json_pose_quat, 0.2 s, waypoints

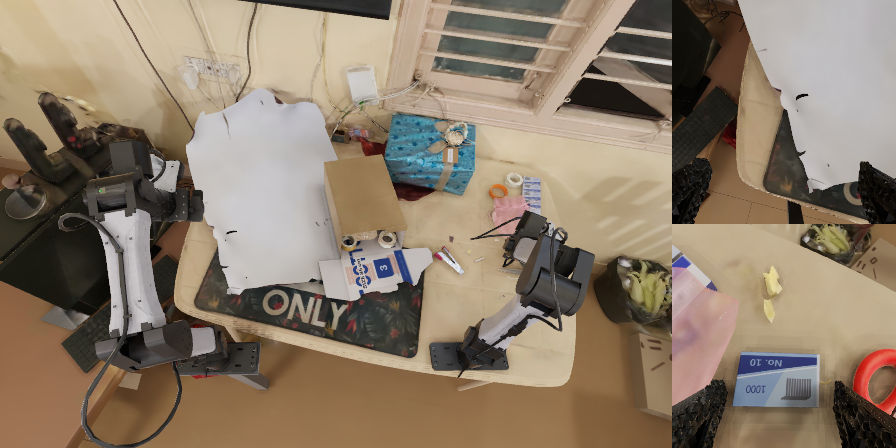R 301 -577 21, 27 -64 -72, -92 -39 0, 71. L 274 379 299, 45 0 -89, 2 -100 1, 94. Camera -152 44 977, 50 -2 -87, -1 -100 2
{"right": {"position": [0.301, -0.577, 0.021], "rotation": [0.208, 0.771, -0.513, 0.314], "gripper": 0.071}, "left": {"position": [0.274, 0.379, 0.299], "rotation": [0.003, 0.973, 0.013, 0.230], "gripper": 0.094}}

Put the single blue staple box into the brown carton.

{"right": {"position": [0.303, -0.583, 0.011], "rotation": [0.208, 0.776, -0.513, 0.303]}}
